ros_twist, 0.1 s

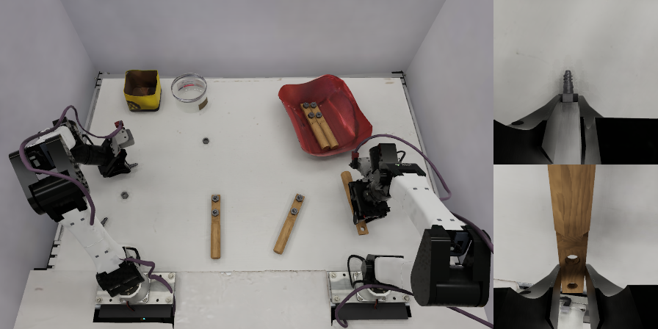R 170 -301 65, 13 10 -99, 15 -99 -8, 26. L 356 387 39, 31 -63 -71, -89 -46 2, 20. Camera -164 18 978, 49 0 -87, -1 -100 0

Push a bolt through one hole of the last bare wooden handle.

right_twist: {linear: {x: 0.025, y: 0.135, z: 0.031}, angular: {x: 0.55, y: 0.08, z: -0.04}}
right_gripper: {position: 0.000}
left_twist: {linear: {x: -0.083, y: -0.120, z: 0.033}, angular: {x: -0.18, y: -0.01, z: -0.14}}
left_gripper: {position: 0.000}
